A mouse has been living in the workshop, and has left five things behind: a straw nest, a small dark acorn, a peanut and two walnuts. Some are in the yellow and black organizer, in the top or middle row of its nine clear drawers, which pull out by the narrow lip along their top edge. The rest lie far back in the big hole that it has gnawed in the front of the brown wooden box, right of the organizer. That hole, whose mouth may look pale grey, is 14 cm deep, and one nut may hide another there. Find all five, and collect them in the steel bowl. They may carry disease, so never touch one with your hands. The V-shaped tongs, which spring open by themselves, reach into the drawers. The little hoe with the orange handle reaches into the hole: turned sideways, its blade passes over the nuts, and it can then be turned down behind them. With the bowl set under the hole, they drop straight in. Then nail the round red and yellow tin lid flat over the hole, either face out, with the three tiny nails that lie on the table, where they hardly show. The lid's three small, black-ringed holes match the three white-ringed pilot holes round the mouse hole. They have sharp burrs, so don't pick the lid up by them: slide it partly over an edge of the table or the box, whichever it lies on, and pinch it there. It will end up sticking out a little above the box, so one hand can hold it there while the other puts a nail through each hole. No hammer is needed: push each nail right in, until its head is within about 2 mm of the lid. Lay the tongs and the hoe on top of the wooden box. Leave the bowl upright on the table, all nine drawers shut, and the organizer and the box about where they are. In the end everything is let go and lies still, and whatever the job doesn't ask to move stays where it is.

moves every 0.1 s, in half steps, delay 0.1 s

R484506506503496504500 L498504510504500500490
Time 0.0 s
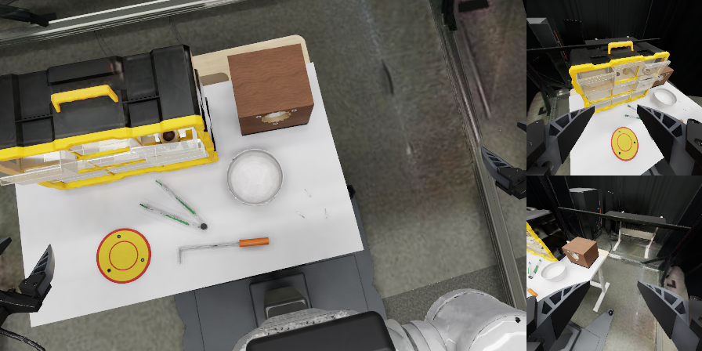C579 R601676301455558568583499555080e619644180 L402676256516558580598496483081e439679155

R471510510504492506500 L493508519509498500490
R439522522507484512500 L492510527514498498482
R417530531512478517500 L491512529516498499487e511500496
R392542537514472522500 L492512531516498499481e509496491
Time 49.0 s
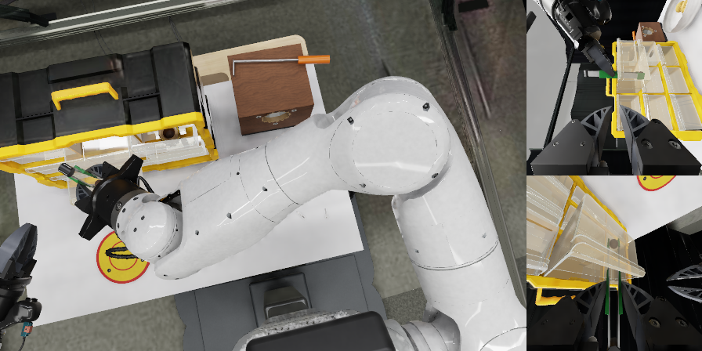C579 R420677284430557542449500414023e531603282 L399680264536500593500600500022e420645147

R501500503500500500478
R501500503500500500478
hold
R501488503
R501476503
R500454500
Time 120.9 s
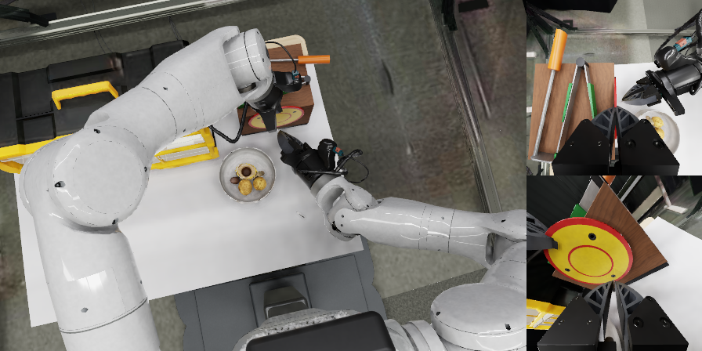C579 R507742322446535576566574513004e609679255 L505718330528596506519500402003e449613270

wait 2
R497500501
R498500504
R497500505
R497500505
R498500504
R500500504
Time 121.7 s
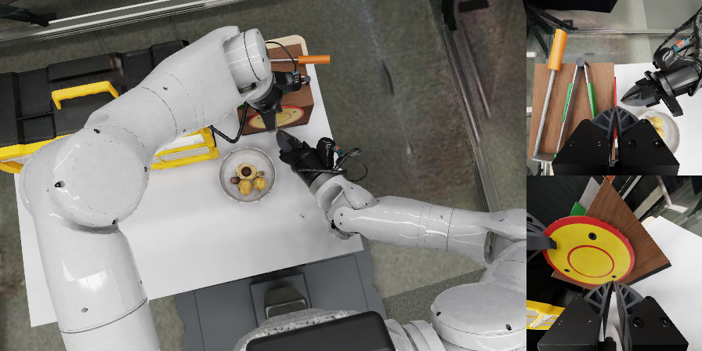C579 R506742323446535576566574513004e609679255 L505718330528596506519500402003e449613270

R500500504
R500500504
R500500504
R499498506
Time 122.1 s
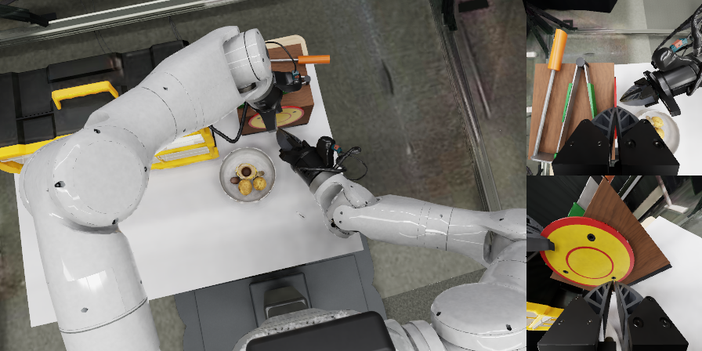C579 R506742324446535576566574513004e608679255 L505718330528596506519500402003e449613270

R498498508
R498500510
R499500506
R500498504
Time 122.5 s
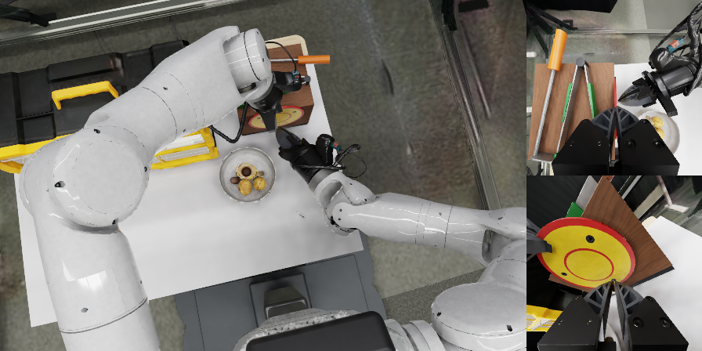C579 R506742325446535576566574513004e608680256 L505718330528596506519500402003e449613270

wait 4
R501498507502502501490 L499498502
R499498511
R498498514
R498498514
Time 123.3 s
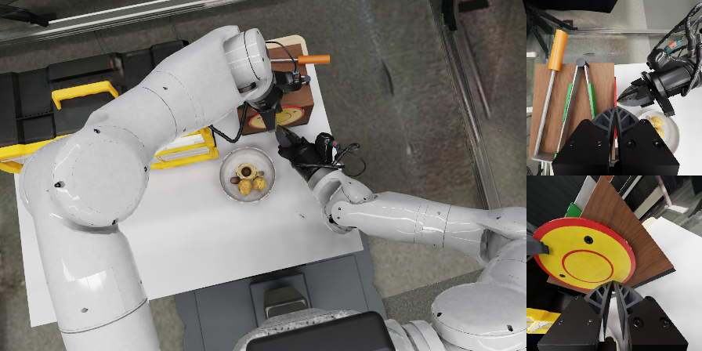C579 R506742326446535577566574513004e607680256 L505718330528596506519500402003e449612270

R499498511500500500514
R501498507500500500509 Le513490500
R501498503500500500505 Le513490500
R500504496
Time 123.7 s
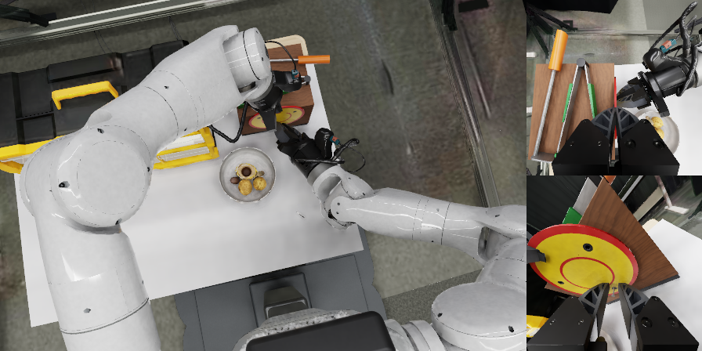C579 R505741328446534577566574513013e607680257 L505718330528596505519500402003e450612270

R502504487
R501502479
R502506472
R504508473
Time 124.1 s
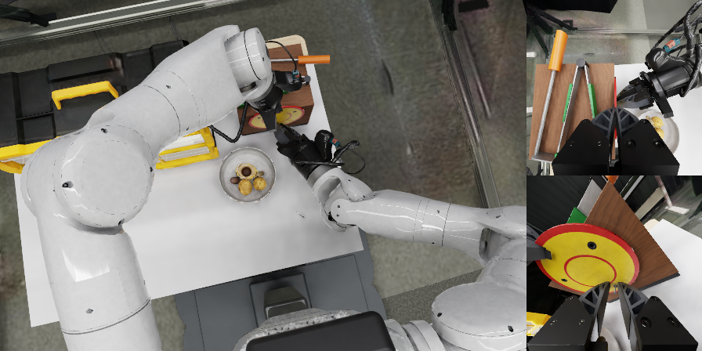C579 R505741326446534577565575513013e607680256 L505718330528596505519500402003e451611270

R504508482498498499488
R502506490498500499488 Le513490500
R503506495 Le513490500
R501506494
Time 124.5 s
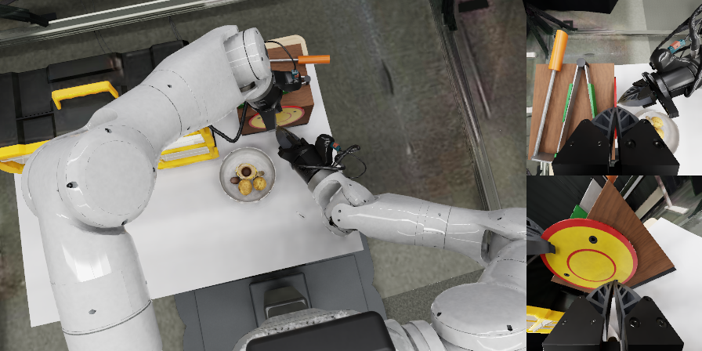C579 R506741325446534577565574513000e608680256 L505718330528596505519500402003e452610270

R499504497
R498504504
R498504510
R497502512
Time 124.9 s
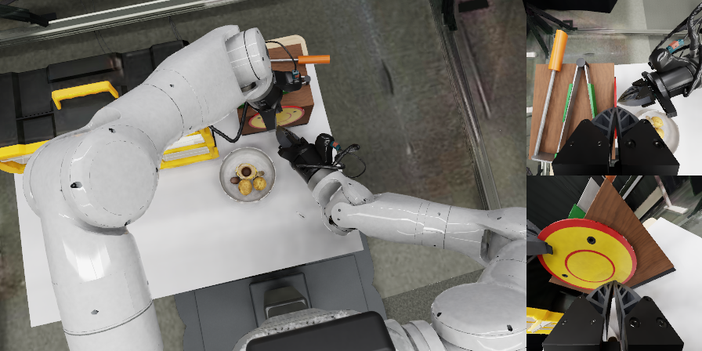C579 R505741326446535577566574512000e608680256 L505718330528596505519500402003e453610270

R496502514
R496500514
R496498514 Le513492500
R497500512 Le513492500
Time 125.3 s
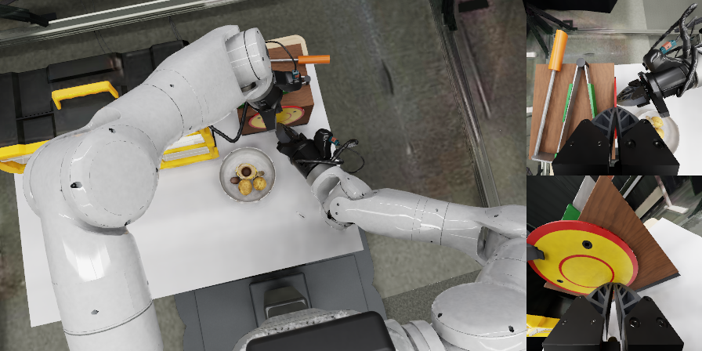C579 R505742328446535577566574512000e606680257 L505718330528596505519500402003e453610270

R498500508
R501498507
R504498491
R509498476
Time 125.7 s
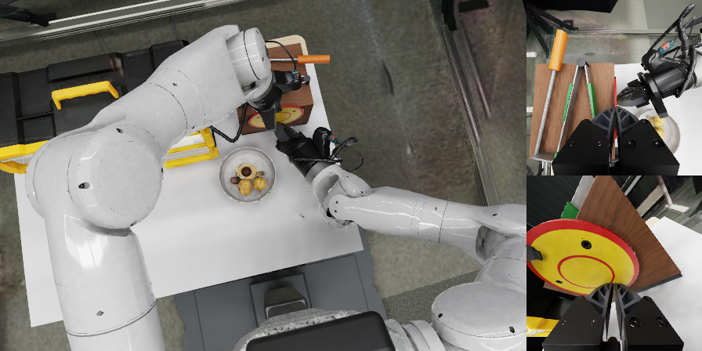C579 R504741329446535577566574513000e607680257 L505718330528596506519500402003e454609270

R518498453503494493500
R525504434504488486500
R541500413509476476500
R554496395514468467500
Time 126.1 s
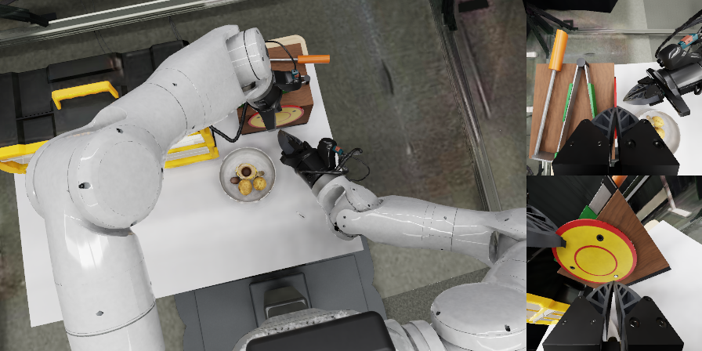C579 R508740320443534575569569521000e612676255 L505718330528596506519500402003e454609270

R560500391516466461500
R556502391517464459500 Le512494499
R552508394517464459500 Le513494500
R549512397517464459500
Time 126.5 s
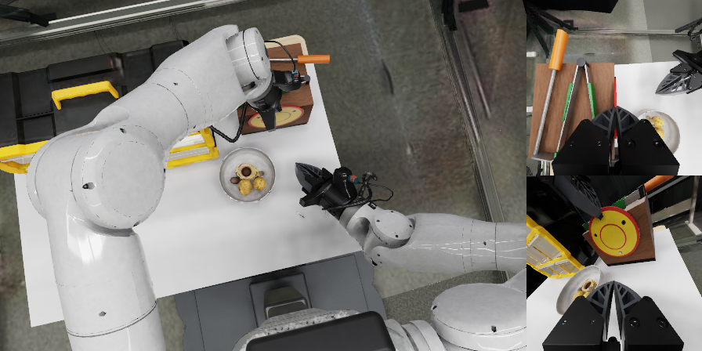C579 R518738299436541565576543548000e623664251 L505718330528596506519500402003e455608270

R544522397517464459514
R542528398516464461510
R535534408514470467517
R528534422512474470510
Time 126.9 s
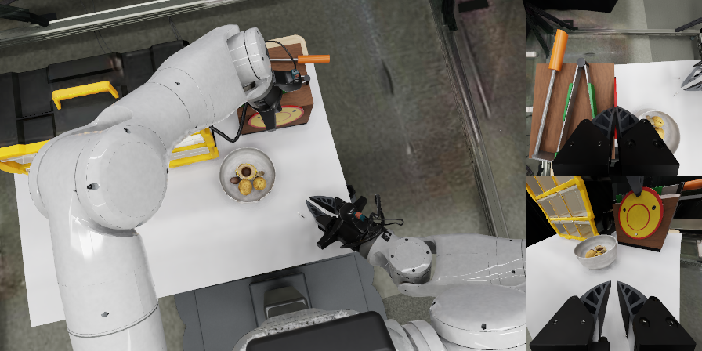C579 R527743278433552553567510574014e628656247 L505718330528596506519500402003e456608270

R518526442508482479511
R514518460504490486506
R508510477501494494500
R503504488
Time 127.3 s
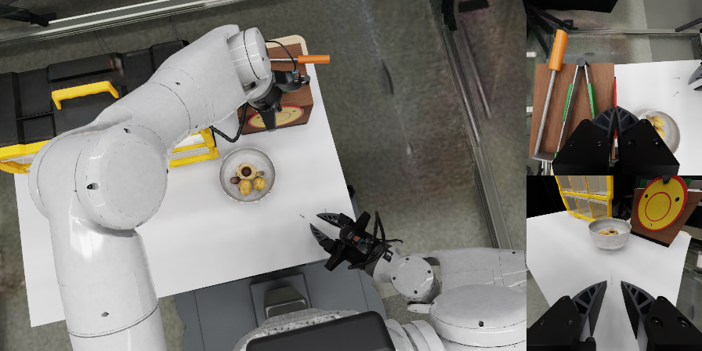C579 R529746271434556550560500580025e629655246 L505718330528596506519500402003e456608270

R503502493
R503502495
R503502495
R504502495
R504502495
R503502495
R503502495
R503502495
R503502495
R503502495
R503502495
R502502496
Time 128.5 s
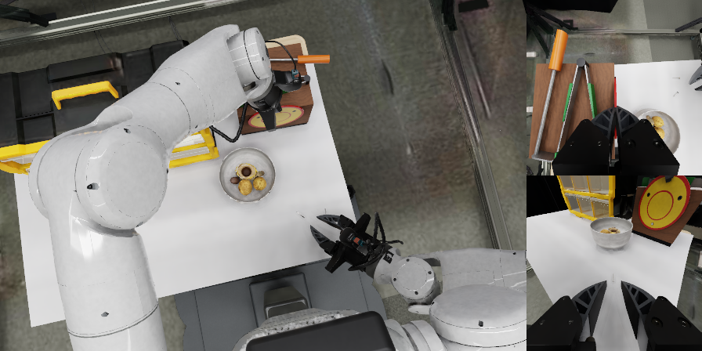C579 R529747270434557549559500580025e629655246 L505718330528596506519500402003e456608270

hold
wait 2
R490510506
R480520515
R468526525500502500495
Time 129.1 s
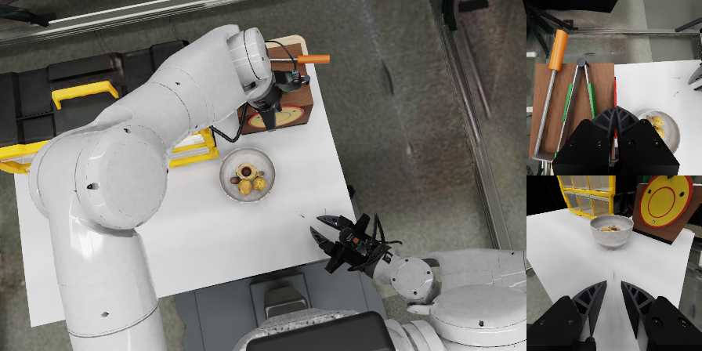C579 R529748270434557549560500580025e628656246 L505718330528596506519500402003e456608270

R461530530500502500495
R469524523502502501494
R479520517502500501495
R491514509
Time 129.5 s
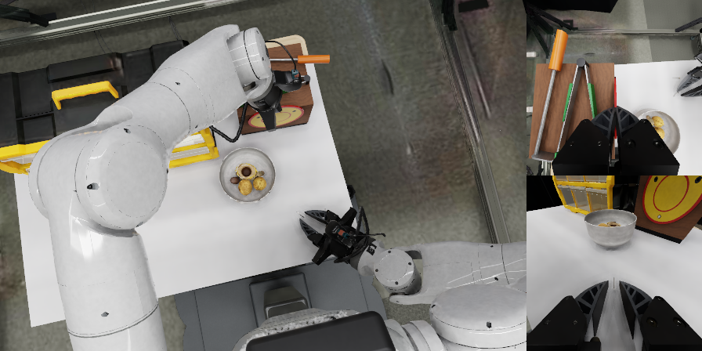C579 R523754274435558549560500580018e624663248 L505718330528596506519500402003e456608270

R495506506
R496504503
R495504502
R496504503500500500495
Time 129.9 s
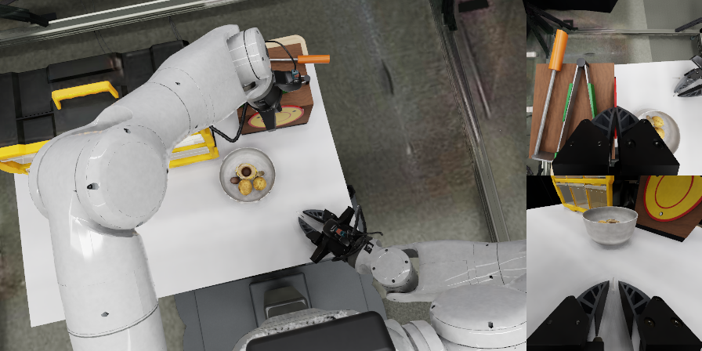C579 R522756275435557550560500580017e623665249 L505718330528596506519500402003e456608270

R499504502500500500495
R500504500500500500495
R501504498500500500495
R499504497498500499495
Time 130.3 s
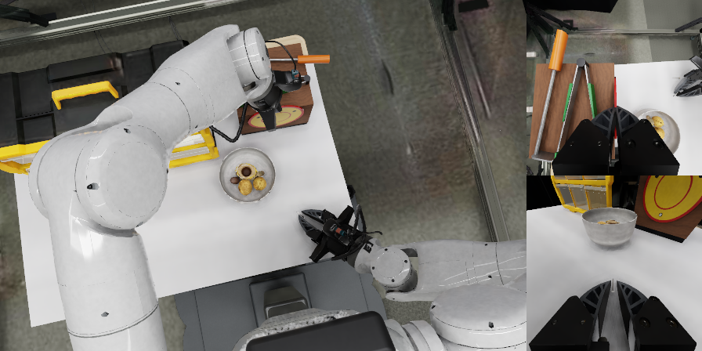C579 R522756275434557550561500580010e623665249 L505718330528596506519500402003e456608270

R499504497498500499495
R499504497499500497495
R499504497
R499504497
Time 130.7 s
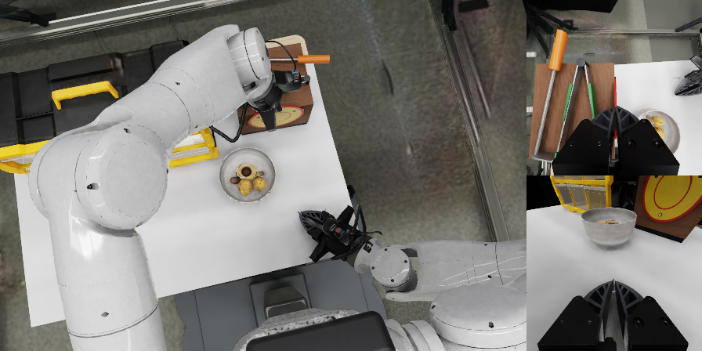C579 R522756276435557550561500579004e623665249 L505718330528596506519500402003e456608270

R499504497
R499504497498498499507
R501504498
R503504499
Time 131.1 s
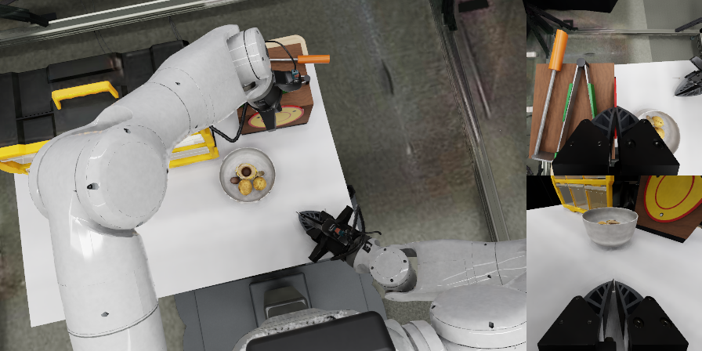C579 R521756275435557550560500580004e623665249 L505718330528596506519500402003e456608270

R504504500
R504504500
R504504500
R503504499
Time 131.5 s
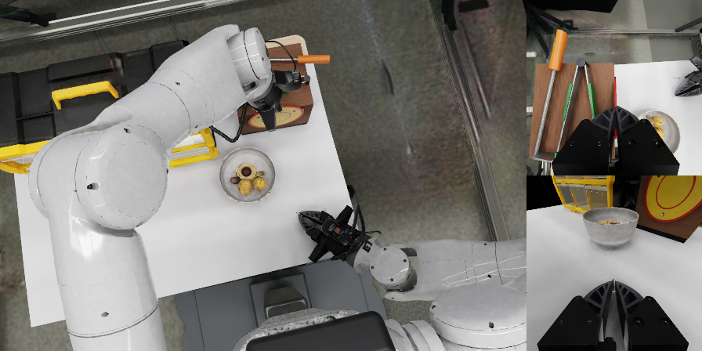C579 R521756275434557549560500580004e623665249 L505718330528596506519500402003e456608270

R503504499
R504504500
R504488500
R503474499
R494454508499504506500
R489444519498508510500
R479438541491518524500
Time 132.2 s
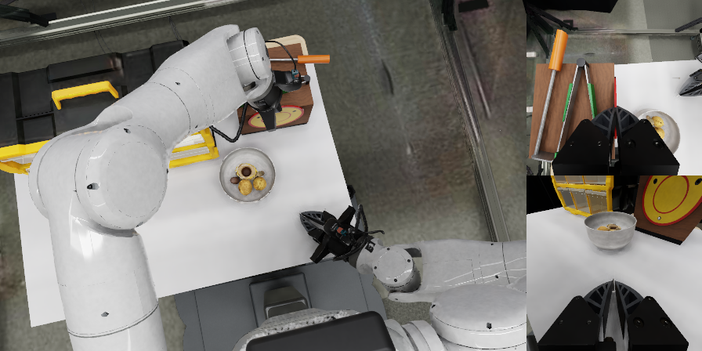C579 R522749276435557549562504578004e625662249 L505718330528596506519500402003e456608270

R470434554485526537500
R466434563483528541500
R462436566480530542500
R459442567480530542500
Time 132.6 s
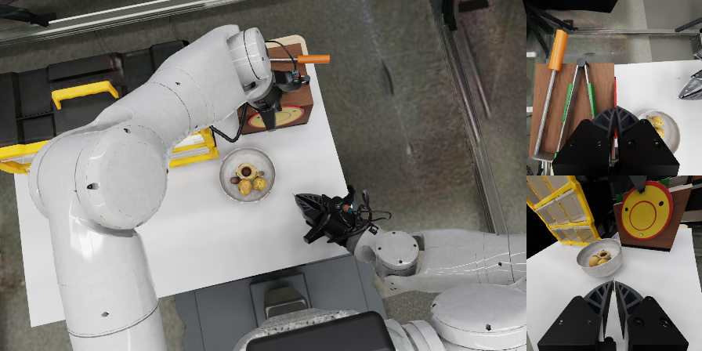C579 R516738287432547556572533561004e625661250 L505718330528596506519500402003e456608270

R455446563481530544500
R457456562482530542500
R457462562482530542500
R454466565480530542500
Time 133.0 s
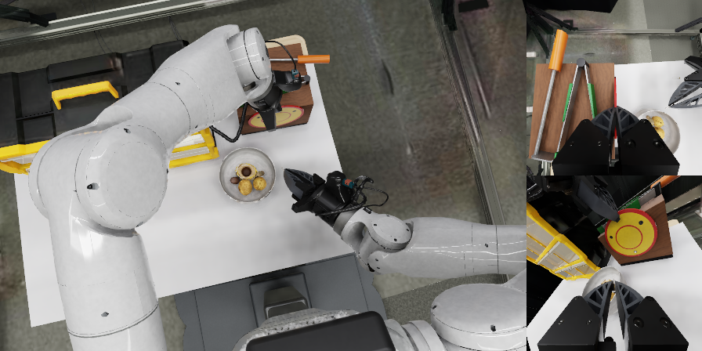C579 R508730300433535565569563537004e621667252 L505718330528596506519500402003e456608270

R450468567480530542500
R454470565484526539500
R459478558486524535500
R471484546490516522500
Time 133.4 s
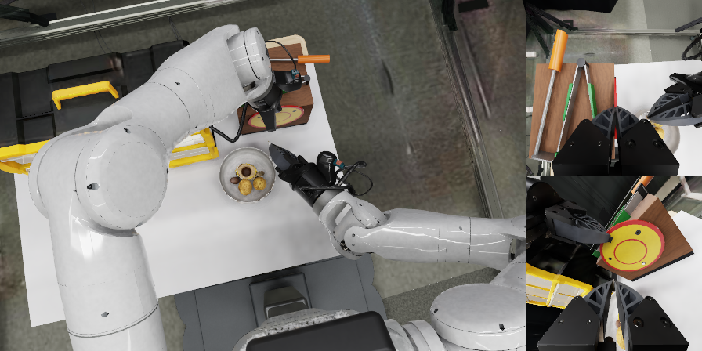C579 R501726311437528573556582516004e614674253 L505718330528596506519500402003e456608270

R477488535494510513500
R486490533499506506500
R490490531
R493492519
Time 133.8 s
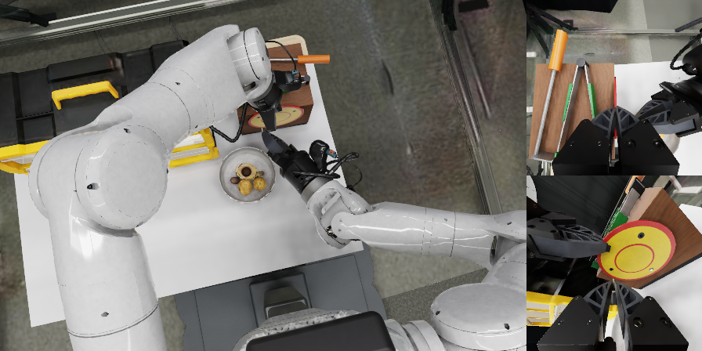C579 R497725318440527575550586509004e610679254 L505718330528596506519500402003e456608270

R496490509
R496492503
R496492503
R496492503
R496492503
R497494501
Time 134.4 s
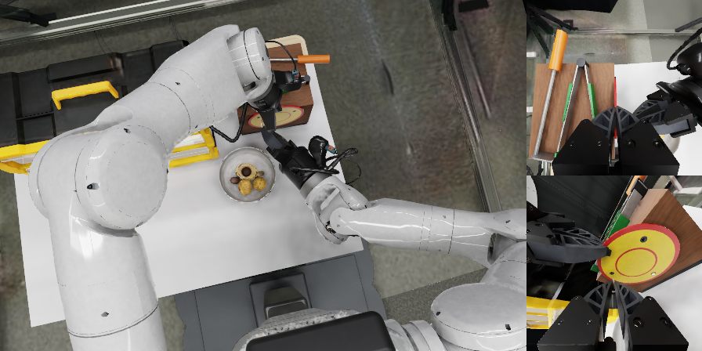C579 R497724320440526576550586509004e609679255 L505718330528596506519500402003e456608270

hold
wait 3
R500500504
R499500506
R498500508
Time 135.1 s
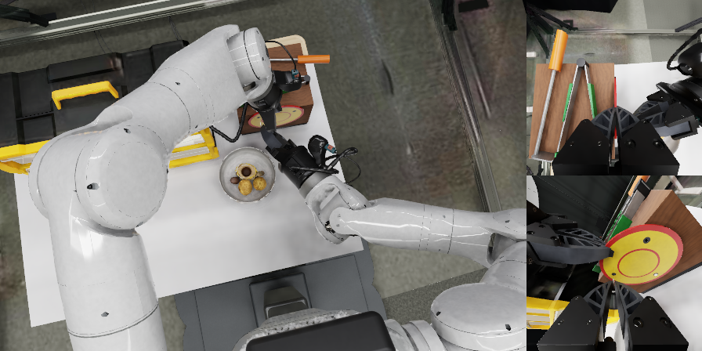C579 R497724320440526576549586509004e609679255 L505718330528596506519500402003e456608270

R498502508
R501502507
R500500504
R500500504
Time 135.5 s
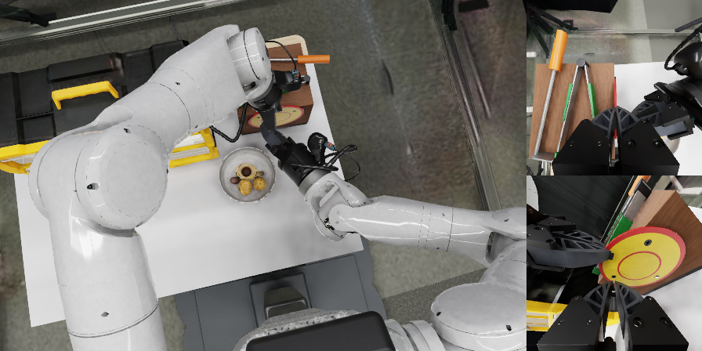C579 R496724321440526576549586509004e609679255 L505718330528596506519500402003e456608270

R500502504
R499502506
R499500506
R498500508
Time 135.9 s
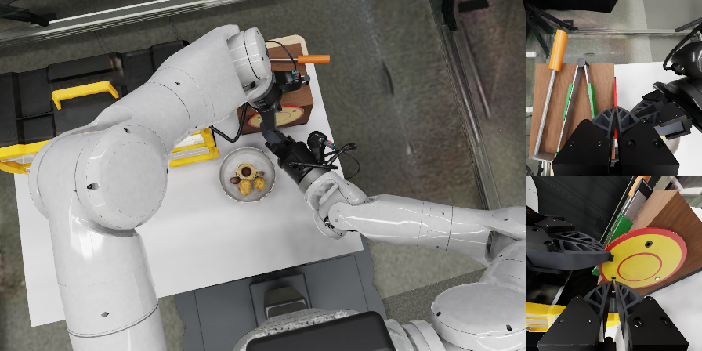C579 R496724322440526576549586509004e608679256 L505718330528596506519500402003e456608270

R498502508
R499500506
R501500507
R502500505
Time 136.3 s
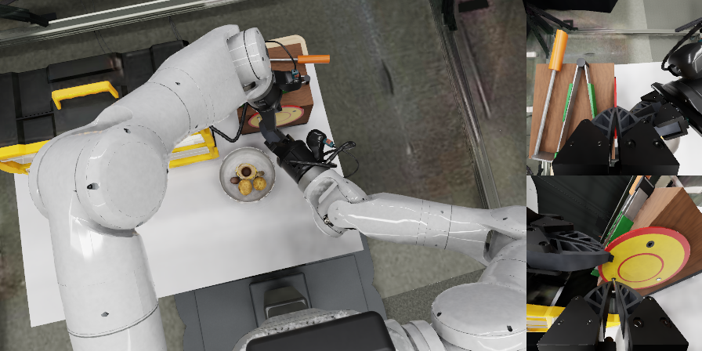C579 R496724323440526575549586509004e608679256 L505718330528596506519500402003e456608270

R502498505
R502498505
R503498504
R503498504
R503498504
R503498504
R503500504
R503500504
R503500504
R503500504
R503500504
R503500504
R503500508500500500490
R503500512
R501498516
R502498519
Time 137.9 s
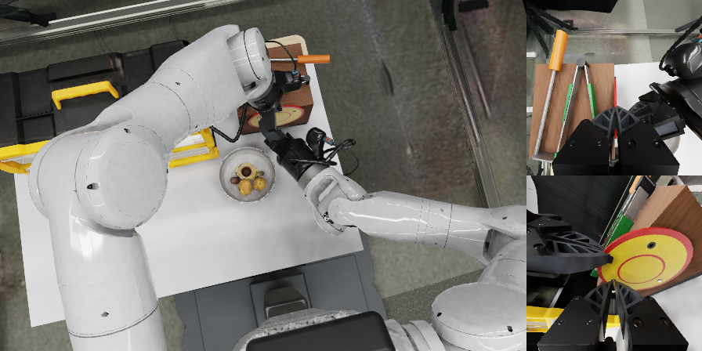C579 R496724324439526575549587509004e608679256 L505718330528596506519500402003e456608270

R501496516
R503496512
R504496511
R504496511
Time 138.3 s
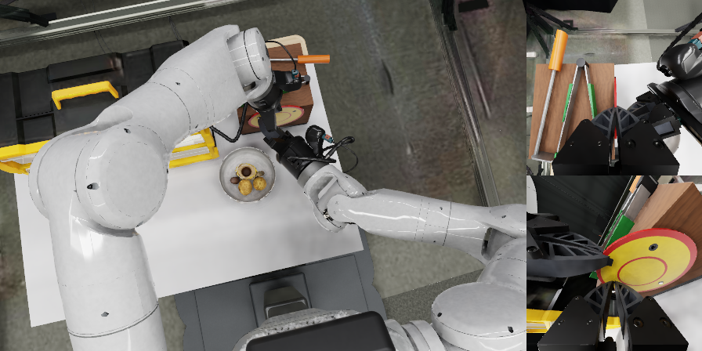C579 R495724325439527575549587509004e607679257 L505718330528596506519500402003e456608270

R505496509
R505496509
R505496509
R505496509
R505496509
R503496508
R503496508
R505496509
R505496509
R503496508502502501514
R503496508502502501509
R500500500500500500505
R495506491
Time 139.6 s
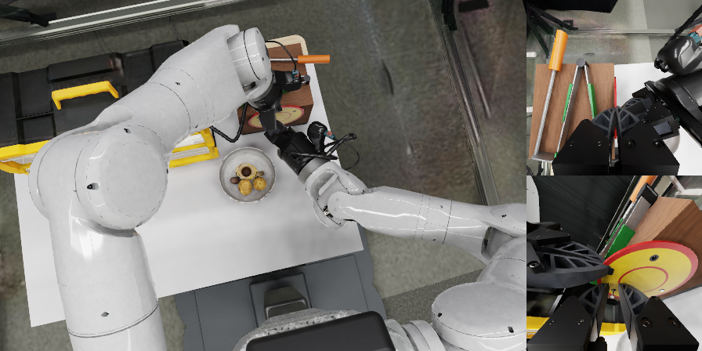C579 R496723327440525576549587510014e607679257 L505718330528596506519500402003e456608270

R495506491
R495504491
R495504491
R495506491
R497504483
R497504474
R497506470
R495508469
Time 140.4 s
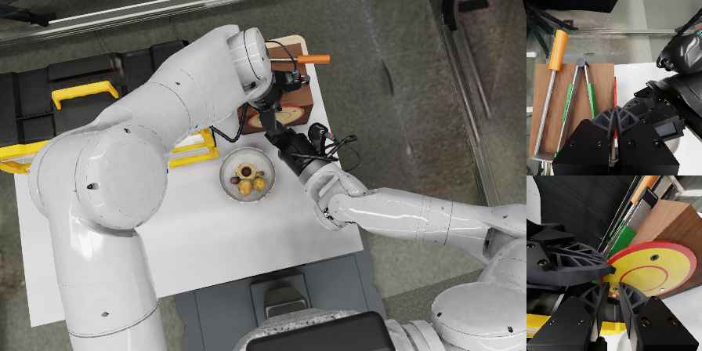C579 R497723325440525576549587510013e608679257 L505718330528596506519500402003e456608270

R495508478498498499487
R495510482498496499487
R495510487
R495510487
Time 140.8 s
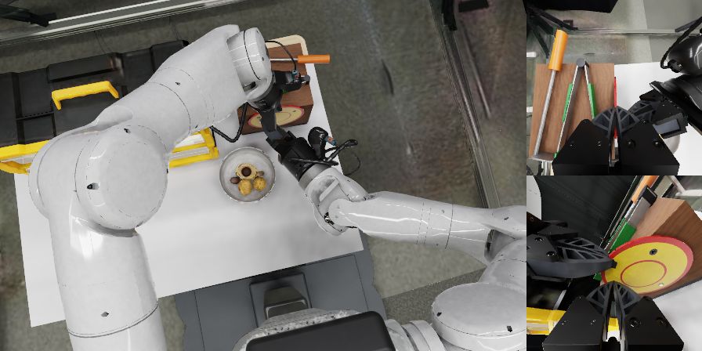C579 R497722324440524576549587511000e608679256 L505718330528596506519500402003e456608270

R494508493
R494508499
R492506503
R490504506
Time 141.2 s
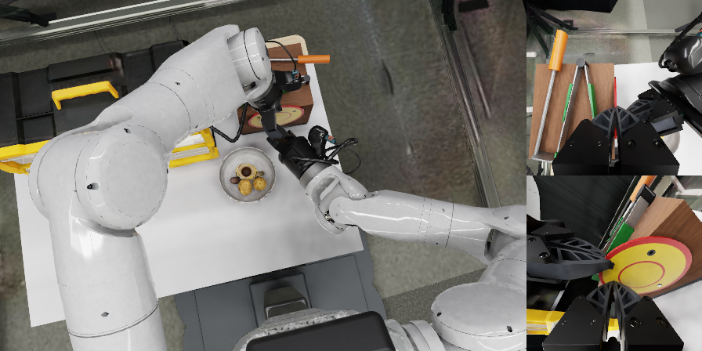C579 R497723325440525576549586510000e608679256 L505718330528596506519500402003e456608270

R489502508
R488504506
R489504504
R492502507
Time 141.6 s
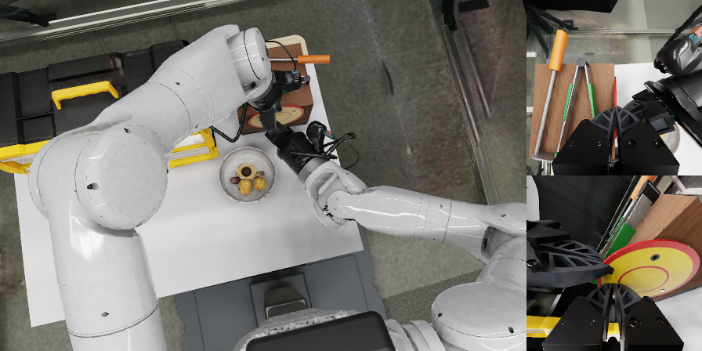C579 R496724327439526575549587510000e607679257 L505718330528596506519500402003e456608270

R494498508
R497498507
R502498492 L504500497
R505498476 L504500497
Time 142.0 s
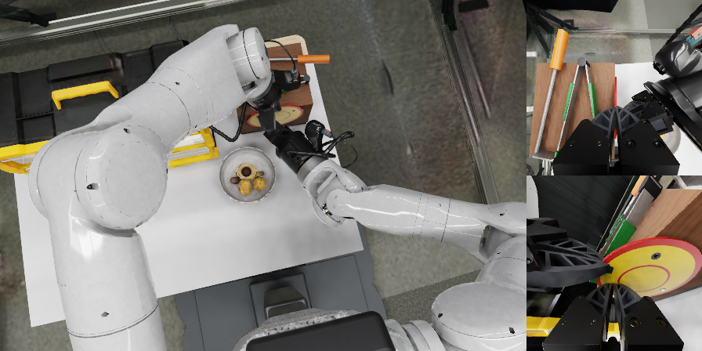C579 R495724327439526575549587510000e607679257 L505718330527596506519501402003e456608270

R515502454501500494500 L504500497
R520512434497498488500
R539518417499494475500
R556520405502494463500
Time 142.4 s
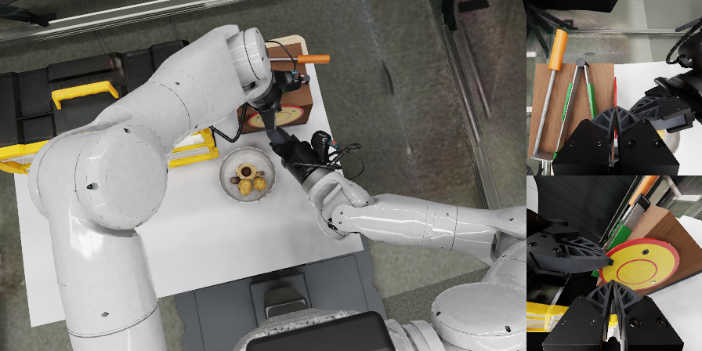C579 R501723318443529576557581512000e612676255 L505718330527596506519500402003e456608270

R567526397504494458500
R567528392503492457500
R568536393502494454500
R567538392503494453500
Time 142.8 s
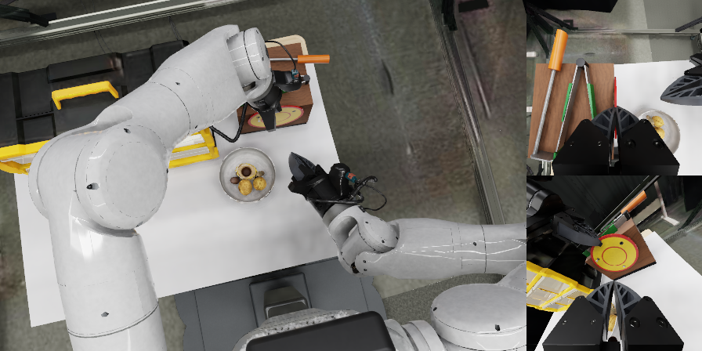C579 R516728301453542578580557518000e620669251 L505718330527596506519500402003e456608270

R563546390502494450514
R561550394502494448506
R555554398502494454510
R547558401499494460507
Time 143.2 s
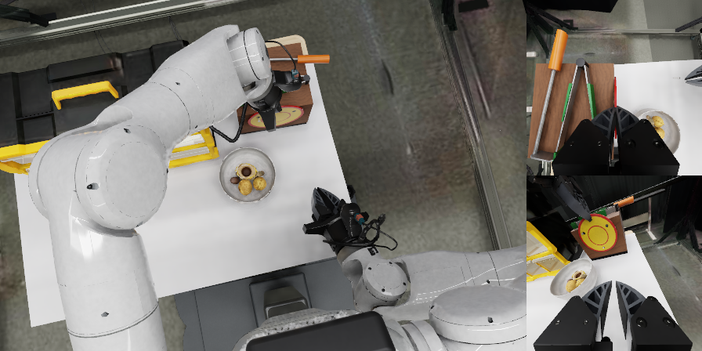C579 R529735284466551579594528522008e622669246 L505718330527596506519500402003e456608270

R538556414499496464514
R527548429500496471509
R516536448499496479508
R511526459498496486500
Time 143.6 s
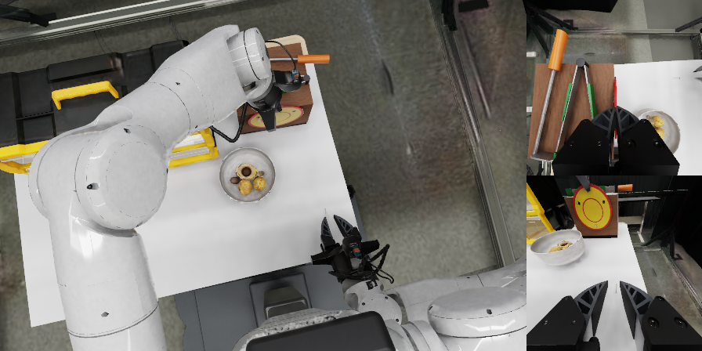C579 R537744271478556580597504524022e620674241 L505718330527596506519500402003e456608270

R503512475498498495500e500508478
R500506482e502504481
R497502492
R497502492
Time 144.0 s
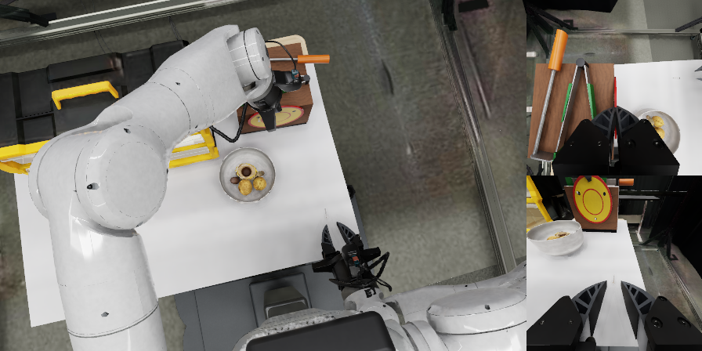C579 R538746268480557580597500524025e620676239 L505718330527596506519500402003e456608270

R498502490
R498502490
R498502490
R498502490
R498502490
R497502492
R498502495
R498500495
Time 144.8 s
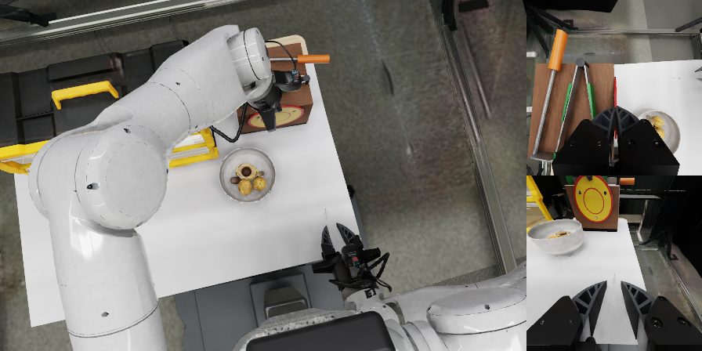C579 R538747267479557579597500525025e620676238 L505718330527596506519500402003e456608270

R498500495
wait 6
R498510514
R494520526500502500500
R493526543503504499495
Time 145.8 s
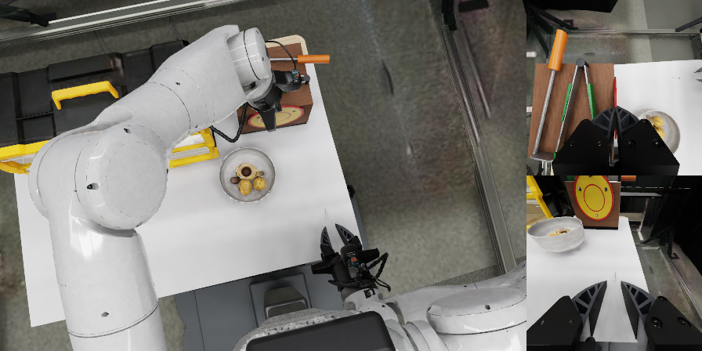C579 R537749268480558579597500525025e619677238 L505718330527596506519500402003e456608270

R491530547502504501495e487516494
R494526537502504501494e492514489
R500524522501502498495
R498516510
